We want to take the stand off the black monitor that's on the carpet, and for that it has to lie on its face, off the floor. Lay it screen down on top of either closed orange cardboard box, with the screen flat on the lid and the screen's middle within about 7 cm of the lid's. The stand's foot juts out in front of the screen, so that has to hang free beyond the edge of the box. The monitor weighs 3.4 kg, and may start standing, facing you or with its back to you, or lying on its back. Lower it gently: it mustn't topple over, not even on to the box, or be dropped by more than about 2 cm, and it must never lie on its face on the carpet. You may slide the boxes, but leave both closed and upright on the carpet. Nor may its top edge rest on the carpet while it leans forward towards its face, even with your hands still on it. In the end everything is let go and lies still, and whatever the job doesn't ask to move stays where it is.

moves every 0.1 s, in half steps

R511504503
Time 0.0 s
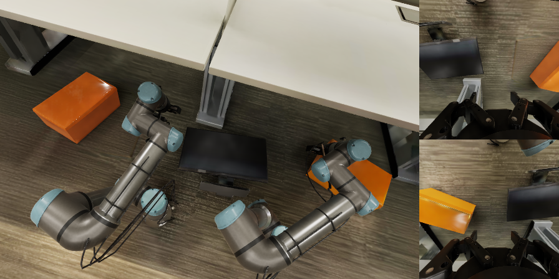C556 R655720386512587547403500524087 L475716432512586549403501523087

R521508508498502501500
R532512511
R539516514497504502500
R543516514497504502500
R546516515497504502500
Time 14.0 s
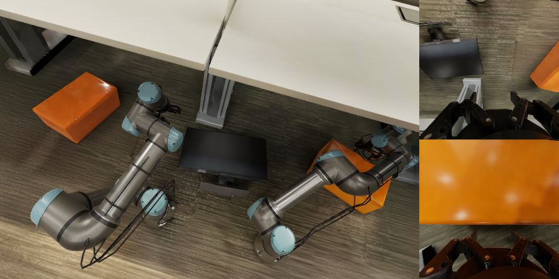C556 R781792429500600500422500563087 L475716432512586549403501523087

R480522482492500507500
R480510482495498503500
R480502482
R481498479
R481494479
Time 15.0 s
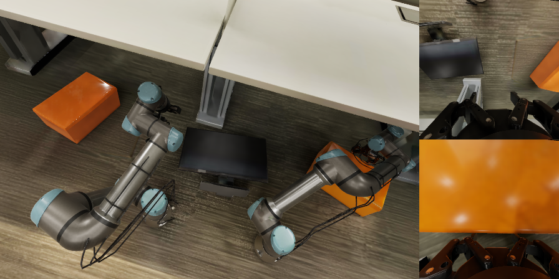C556 R774794422498600497421500562087 L475716432512586549403501523087

R469494460
R468494461
R468496461
R468496461
R468496461
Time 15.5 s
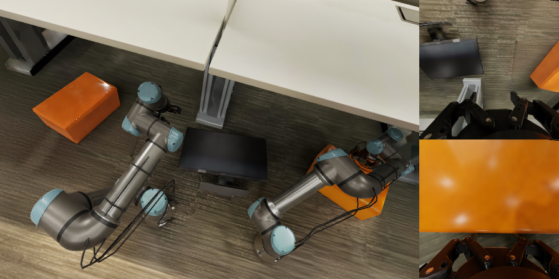C556 R770794416498600497421500562087 L475716432512586549403501523087

R468496461
R474496469
R474496469
R474496469
R472496465
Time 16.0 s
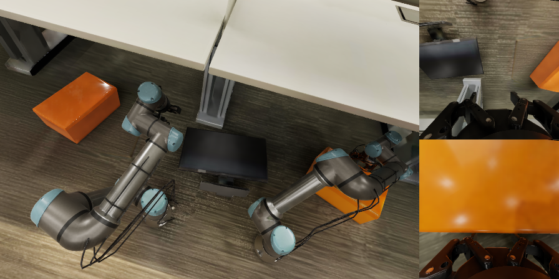C556 R766794411498600497421500562087 L475716432512586549403501523087

R471496463
R470496462
R469494460
R469496460
R468496461
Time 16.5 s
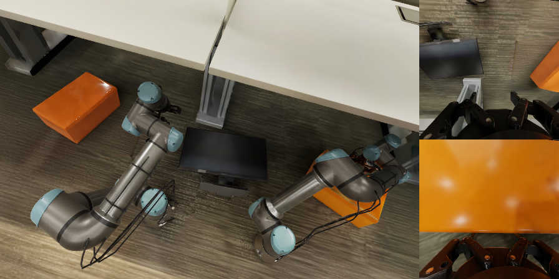C556 R761794405498600497421500562087 L475716432512586549403501523087

R468496461
R468496461
R468496461
R468496461
R469496460
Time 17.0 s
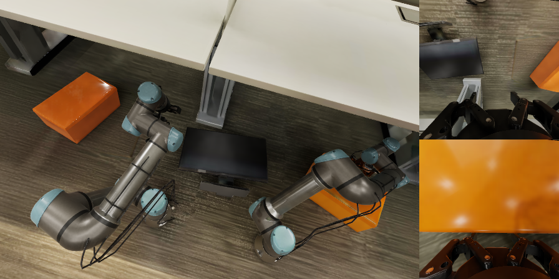C556 R757794399498600497421500562087 L475716432512586549403501523087

R468496458
R468496458
R468496461
R475496470
R476496472
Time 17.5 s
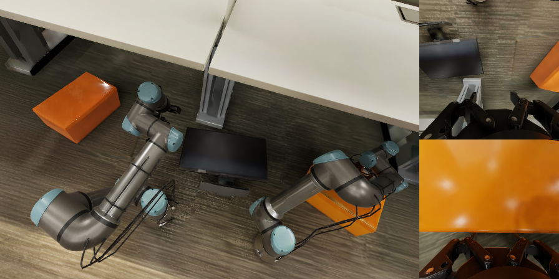C556 R752794394498600497421500562087 L475716432512586549403501523087

R478496474
R478498474
R479498473
R480498475
R481496476
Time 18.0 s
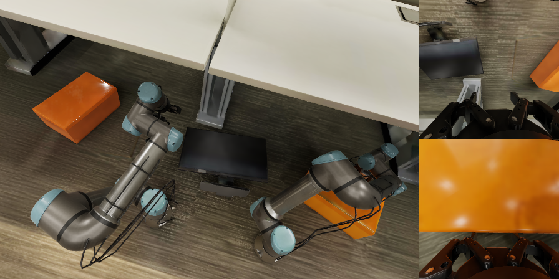C556 R749794390498600497421500562087 L475716432512586549403501523087

R483496480
R484496481
R485496483
R486498485
R487498487
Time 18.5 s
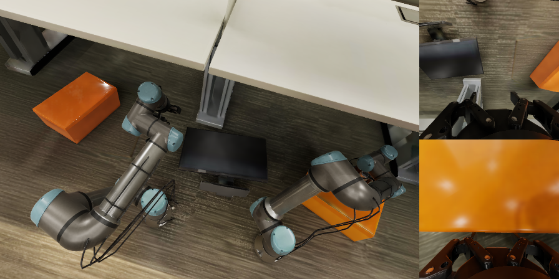C556 R747794387498600497421500562087 L475716432512586549403501523087

R490498487
R490498487
R491498489
R492496491
R492496491
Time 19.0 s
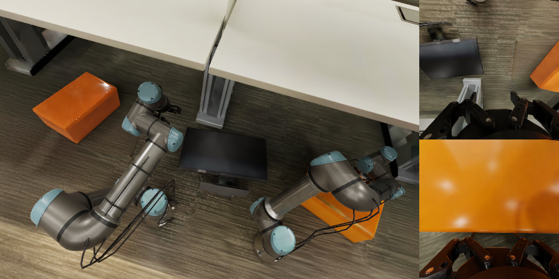C556 R746794386498600497421500562087 L475716432512586549403501523087

R493496492
R493496492
R493498492
R493498492
R493498492
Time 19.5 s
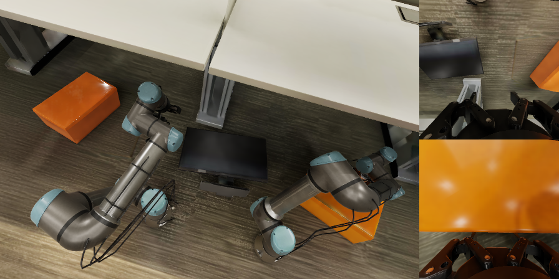C556 R745794385498600497421500562087 L475716432512586549403501523087

R493498492
R493498492
R493498492
R493498492
R495498496
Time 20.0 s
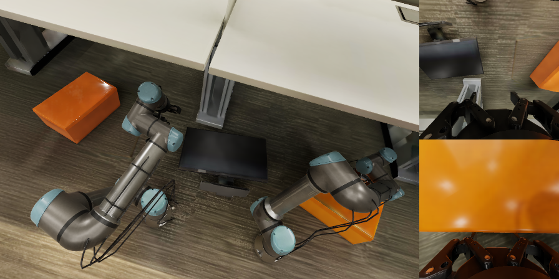C556 R744794384498600497421500562087 L475716432512586549403501523087

R498496497
R498496497
R499496498
hold
hold
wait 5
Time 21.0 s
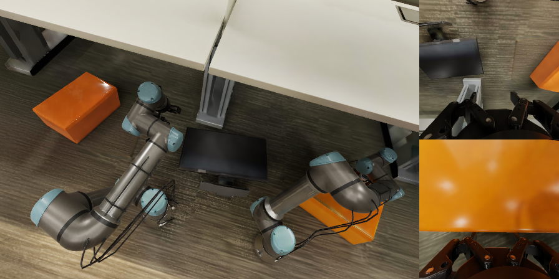C556 R744793383498600497421500562087 L475716432512586549403501523087

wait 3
R497500511499504503500 L500504500497502502500
R495498524500508507500 L498510501495504503500
R493496535499512510500 L498514501491506505500
R492496545497514511500 L498518501490508506500
R492494549495514512500 L498520501490510506500
R490494550495514512500 L498520501487510505500
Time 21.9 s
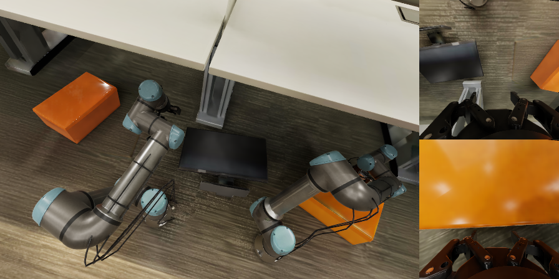C556 R743792388493600496425498566087 L475718433512588545404499526087

R491494552495514512500 L498520501487510505500
R488494551496514514500 L498520501487510505500
R488494551496514514500 L498522501487510505500
R486496550496516514500 L498522501487510505500
R486496550495516512500 L499522503487510505500
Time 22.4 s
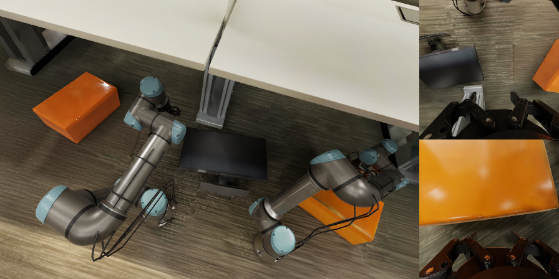C556 R741791395486599495431494572087 L474721433511591539405499531087

R486496550495516512500 L498522504485510506500
R486496550494516513500 L498522504485510506500
R488496542495512512500 L498518501489510504500
R485496541495514512500 L498520501489510504500
R483496542495514512500 L498520501488510503500
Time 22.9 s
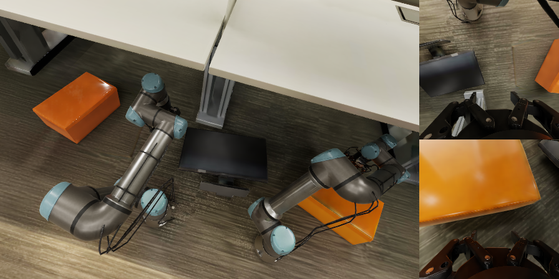C556 R739790401480598494437492577087 L474725433511594532407498536087

R482496543493514511500 L497522502486510504500
R479498547493516511500 L498524504484510505500
R479498547491516512500 L498524504484510505500
R477498548492516514500 L498524504484510505500
R476498547492516514500 L498524504483510503500
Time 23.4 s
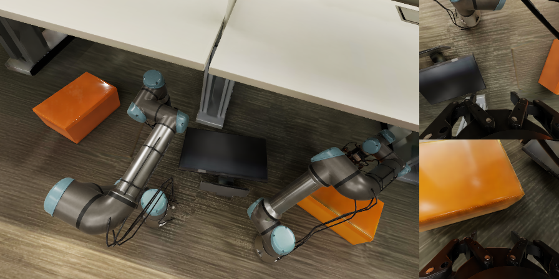C556 R736789408473596492444492582087 L474728434510597524409499541087

R474498546492516514500 L497524502483512503500
R473498544491516512500 L497526502483512503500
R471498545491516512500 L498526501483512503500
R471498545489516513500 L499526503485512502500
R472498542491516512500 L499524503485510502500
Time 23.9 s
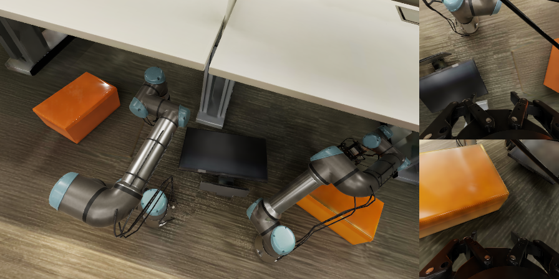C556 R732788414466594490452492587087 L473732434509598515412501547087

R471500541488516512500 L498524504484510500500
R470500539488516512500 L498524504484510500500
R467500538488516512500 L498526504484510500500
R464500538487516513500 L498526504482510501500
R464500538487516513500 L498526504482512501500
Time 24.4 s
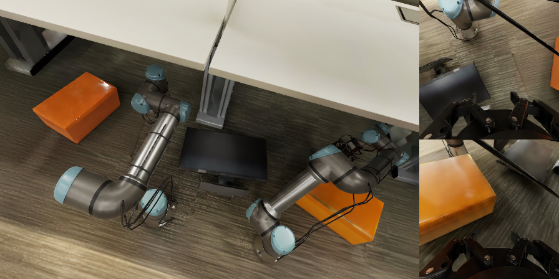C556 R728788419460591488460495591087 L473736435510599506414505551087

R467502534488514512500 L498524504484510500500
R466502532488514512500 L498524504483510499500
R463502531487514510500 L498524504483510499500
R461502532486516511500 L498526504483510499500
R458504532486516511500 L498528504482510497500
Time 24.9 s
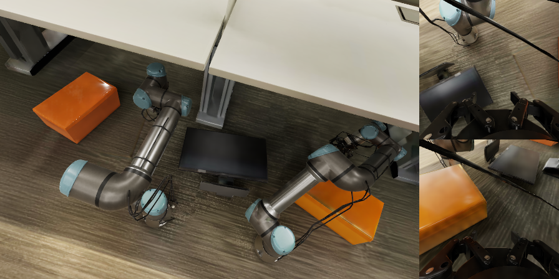C556 R722787424454587485467499594087 L473740435510599497417510555087

R458504532486516511500 L498528504482510497500
R465504528487514510500 L499524503485510498500
R463504524487514510500 L499524503485510498500
R460504523486514511500 L499524503484510496500
R458504523485514509500 L498526504484510496500
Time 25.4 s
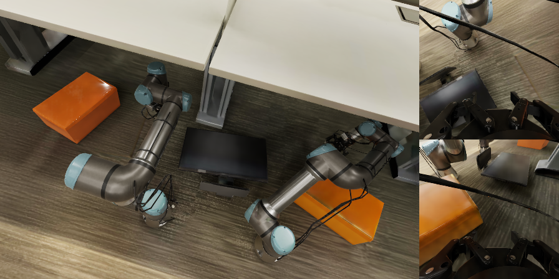C556 R717787428448584483474504597087 L473744436511599488420516558087

R456504524483514510500 L498528504481510495500
R454504525483514510500 L498530504481510495500
R461504521486512508500 L498524504484508496500
R460506519485512509500 L499524503484508496500
R459506517485512509500 L499524503484508496500
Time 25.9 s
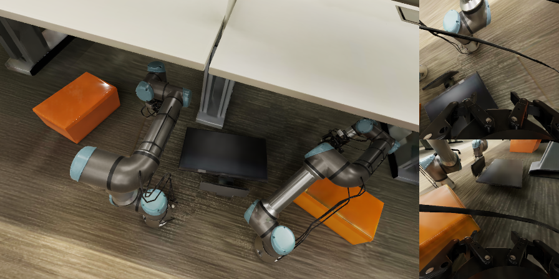C556 R711787430443579480481511598087 L472748436512597478424523560087

R455506515482514508500 L499528505483508494500
R454508516482514508500 L499530505482508492500
R451508515480514509500 L499530505482508492500
R462506514485512506500 L499524503484506493500
R460506512483512507500 L499524503484506493500
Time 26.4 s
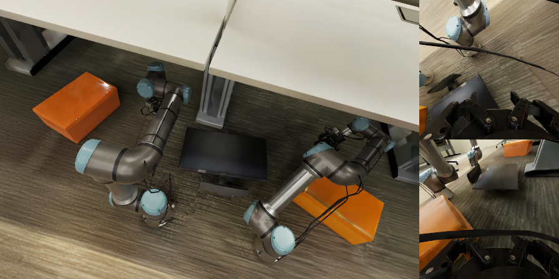C556 R704788432438575477487519597087 L472752437514594469427531561087

R459506510483512507500 L499524503484506493500
R455508510482512508500 L500528504483506491500
R452508510480512509500 L499530505482508490500
R451508511480514509500 L499530505482508490500
R450508509479514508500 L499532505481508488500
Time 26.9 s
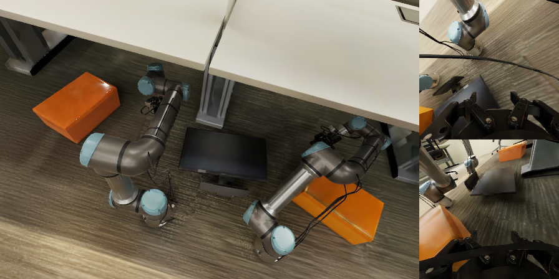C556 R698788433433570474492528596087 L472756437517590461431539560087

R449508507479514508500 L500532504479506489500
R450510506476514507500 L500534504479506489500
R449510505476512507500 L500534504479506489500
R449510505476512507500 L500532504481506488500
R450510502476512507500 L500532504481504488500
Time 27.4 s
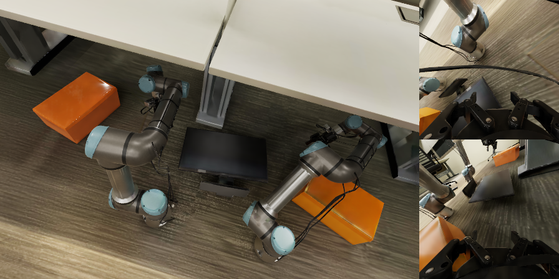C556 R691789434429564471498538592087 L472761438521585451435549558087

R450510502476512507500 L500532504482504485500
R449510500476512507500 L500534504482504485500
R447510501475512508500 L501534506481504483500
R451510499476510507500 L501532506482504485500
R451510499476510507500 L503532505482502485500
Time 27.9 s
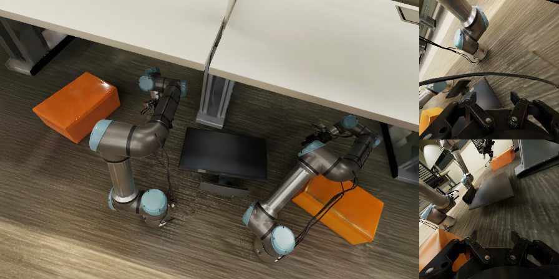C556 R683790434425558468502549587087 L472766439526578443441560554087

R451512499476510507500 L502534503482502485500
R450512497474510506500 L502534503482502485500
R450512497474510506500 L502536503481502483500
R451510496475510505500 L502532503484500484500
R453510495475510505500 L504534502484500484500
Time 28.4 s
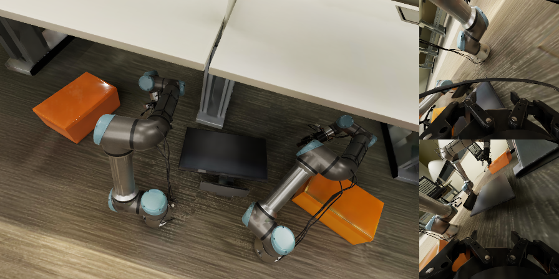C556 R676791434422552465504560580087 L472771439531570435446569549087

R452510494475510505500 L504534502483498482500
R450510495473510505500 L505534504483498482500
R449512493473510505500 L505536504483498482500
R455510494474508504500 L505532504485498483500
R455510494474508504500 L505532501485498483500
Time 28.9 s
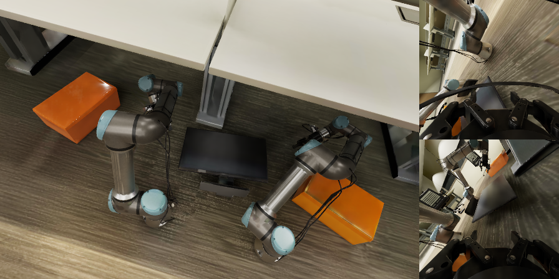C556 R669792432419545463507570571087 L473776439537561430452577542087

R454510493474508504500 L507534500484496481500
R453510491473508505500 L507536500484496481500
R451512492473508505500 L509536499483496480500
R456510493474506504500 L507532500487496482500
R455510492474506504500 L509532499487494482500
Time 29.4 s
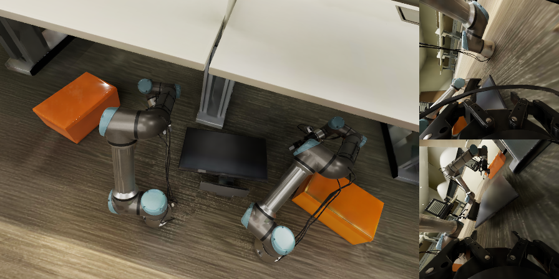C556 R663793431417539461508579560087 L474781439544552426459584535087

R455510492474506504500 L511532498487494482500
R454512490472506503500 L512534497486492480500
R452512489472506503500 L514536496486492480500
R459510489473506502500 L511532496487494482500
R458510488473506502500 L513532495487492482500
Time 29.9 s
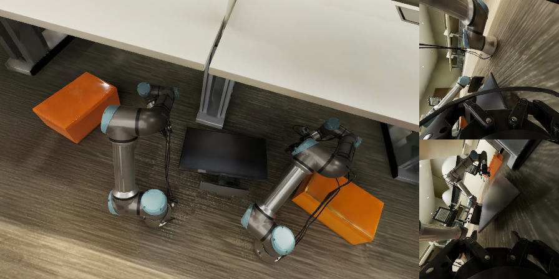C556 R656794429415532458509587549087 L476786439551542425467590528087

R458510488473506502500 L514532492487492482500
R455510487472506503500 L517532490487490482500
R453510488470504501500 L519534489486490480500
R461508488475504501500 L515528491490490483500
R461510488475504501500 L517526490490490483500
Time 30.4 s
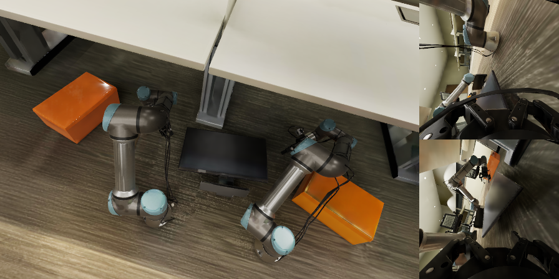C556 R650794428414526457509593536087 L478790438558532425474594521087

R463510489478504502500 L518522487491490485500
R465510488478502502500 L518520487491490485500
R466508490478502502500 L520520486492490486500
R468508489479502501500 L518518487492490486500
R471508490479502501500 L516516488493490488500
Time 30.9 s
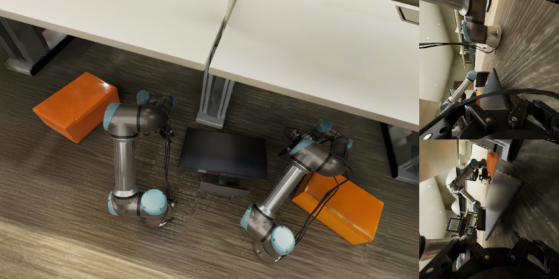C556 R645795426413520455510596525087 L481793436564525427481597516087

R474506492482502501500 L514514489494492490500
R477506493484502500500 L513512490494492490500
R480506493487502501500 L513510490495494491500
R480506493487502501500 L513508490495494491500
R482506492488500500500 L511508491496494493500
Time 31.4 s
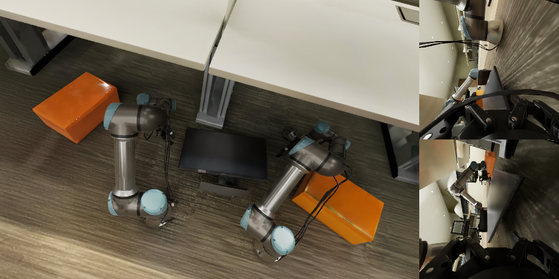C556 R642796424412517455510598517087 L483795435568519429485598513087

R483506494488500500500 L511506491496494493500
R485504495490500499500 L509506492497494495500
R485504495491500501500 L509506492497494495500
R486504496491500501500 L508504493495494496500
R488504495491500501500 L508504493495496496500
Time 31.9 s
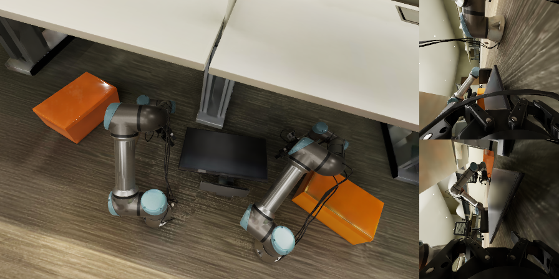C556 R640796424412514454510599512087 L485796433570516431488599511087

R489504497493500500500 L506504494495496496500
R489504497493500500500 L506504494
R489504497494500501500 L506504494
R489504497494502501500 L506504494498496497500
R489504497494502501500 L506504494
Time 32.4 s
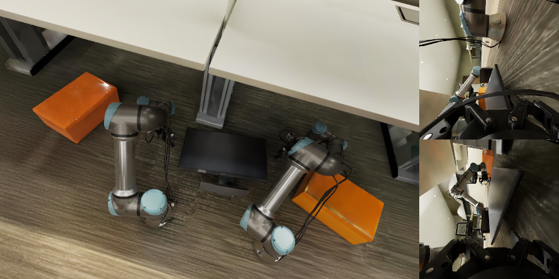C556 R639796423412513454510599509087 L485796433571514431489599509087

R491504496494502501500 L506504494
R491504496493500500500 L504504495498496497500
R492504498 L504504495
R492504498 L504504495498496497500
R492504498496500500500 L504502495
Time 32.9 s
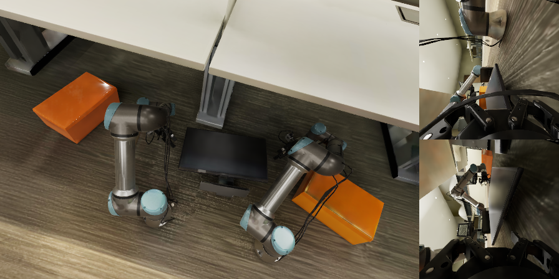C556 R638796422412512454510599506087 L486796432573513433491599508087

R492502498 L504502495
R495502499
R496502500
hold
hold
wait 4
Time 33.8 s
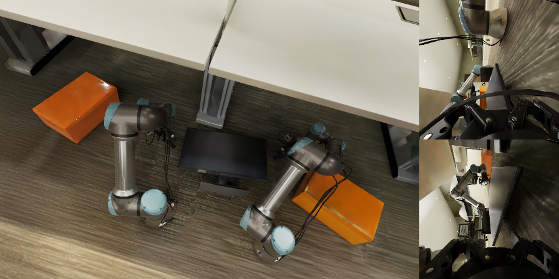C556 R637797422412511454510599505087 L487797431573512433491599507087

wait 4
R491504493 L508504493499500498500
R481508488498500501500 L515508486
R473512481498500504500 L523512480497500495500
R464514479 L529516474
R462514479498500504500 L532518472497500495500
R462514479 L532518472
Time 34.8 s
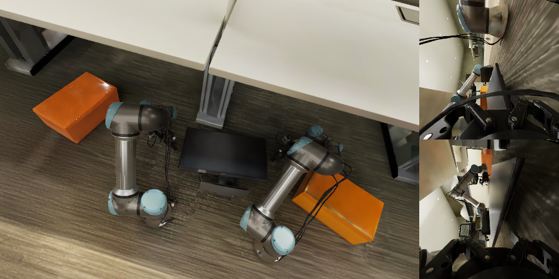C556 R633799420412509454508600504087 L490798428574509433493600506087

R462514479498500504500 L532518472497500495500
R468510482 L526514478
R471508482 L526510478
R472504484 L524508479
R472502484 L524506479
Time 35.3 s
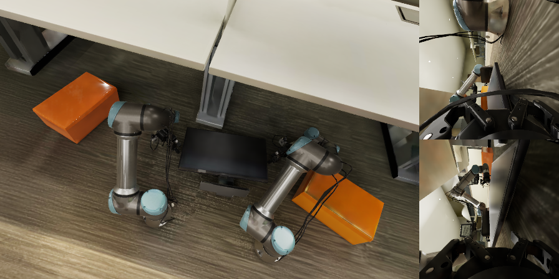C556 R628801417412507454506600502087 L494801425574507433495600504087

R473500486 L523504480
R474500488 L521500481
R477500488 L520500483
R478500490 L517500485
R480500491 L515500486
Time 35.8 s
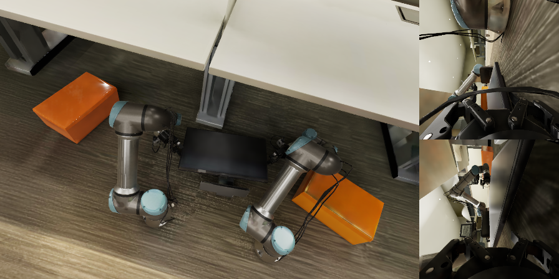C556 R625801415412507454506600502087 L497801422574507433495600504087

R482498490 L513500487
R483498491 L514498489
R486498492 L513498490
R487498494 L511498491
R487498494 L509498492
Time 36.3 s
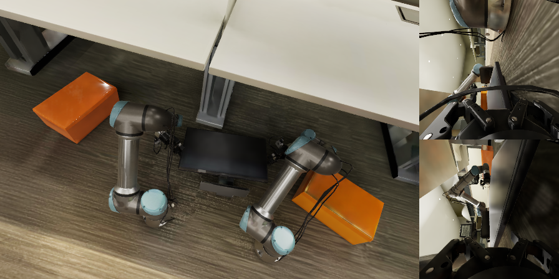C556 R622801414412507454506600502087 L499801420574507433495600504087

R490498494 L509500492
R490498494 L508500493
R491498496 L509500495
R491498496 L509498495
R491498496 L509498495
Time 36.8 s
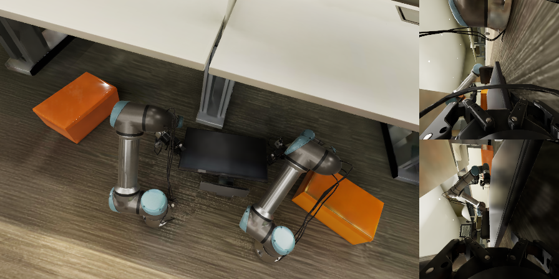C556 R621801413412507454506600502087 L500801419574507433495600504087

R491498496 L507498496
R492498495 L506498494
R492498495 L506498494
R492498495 L506500494
R492498495 L507500496
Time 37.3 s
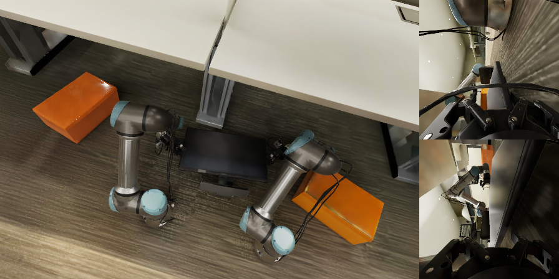C556 R620801413412507454506600502087 L501801418574507433495600504087

R491498496 L507500496
R493498497 L505498497
R495498499 L505498497
L503498498
hold
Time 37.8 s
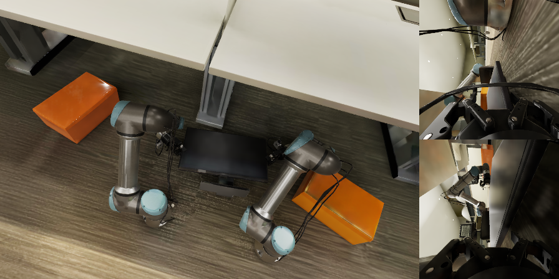C556 R619801412412507454506600503087 L502801418574507433495600505087

hold
hold
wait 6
R502502499501500502460 L500500500498500501460
R502502499501500502460 L500500500498500501460
R502502499501500502460 L500500500500500500460
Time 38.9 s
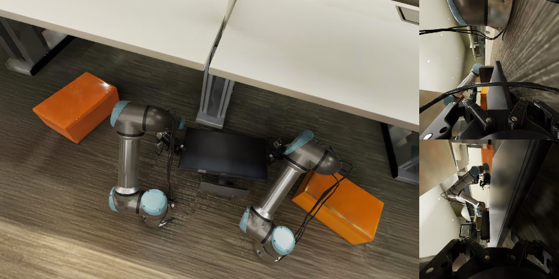C556 R619801412412507454506600503082 L502801418574507433495600505082

hold
R500502500500500500460 L500500500500500500460
R500502500498500501460 L500500500500500500460
R498498501498500501460 L500500500500500500460
R498498501498500501460 L500500500500500500460
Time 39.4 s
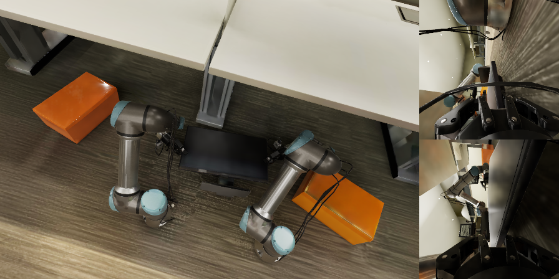C556 R619802412412507454506600503034 L502801418574507433495600505033

R498496501500500500460 L500500500500500500460
R498496501500500500473 L500500500500500500473
R498500501500500500483 L500500500500500500483
R498498501500500500483 L500500500500500500483
R498498501500500500483 L500500500500500500483
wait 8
L500498500
R498498501
R498496501 L500496500
R498494501 L500494500
R500490500 L500490500
R500486500 L500488500499500498490
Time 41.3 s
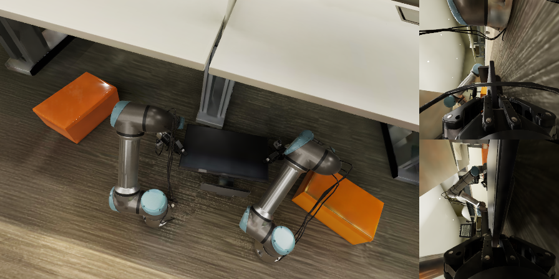C556 R619801412412506454506600503017 L502801418574507433495600505017

R500482500499502503490 L500484500
R500478500 L501480502498500497490
R500472500498502504490 L501472502497500495490
R500466500497500507490 L501466502495500496490
R505460501501500506490 L508462505499500494490
